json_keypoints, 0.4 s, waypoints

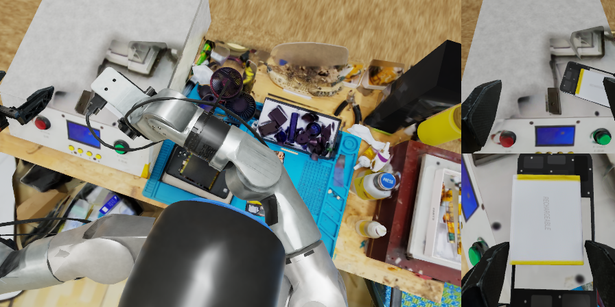R 208 256 146, 19 56 -80, 95 -32 0, 60. L 163 385 268, 85 0 -53, 0 -100 0, 82. Camera 88 7 702, 18 6 -98, 34 -94 0
{"right": {"points": [186.0, 188.0, 242.5, 170.2, 268.4, 146.1, 246.4, 243.1, 145.9]}, "left": {"points": [61.9, 384.6, 331.6, 163.6, 333.7, 267.6, 163.4, 435.9, 267.7]}}

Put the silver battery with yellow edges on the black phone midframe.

{"right": {"points": [189.2, 188.0, 239.6, 182.0, 268.3, 144.1, 247.8, 245.2, 145.2]}, "left": {"points": [61.7, 384.1, 330.8, 163.4, 332.9, 267.2, 163.3, 435.1, 266.9]}}
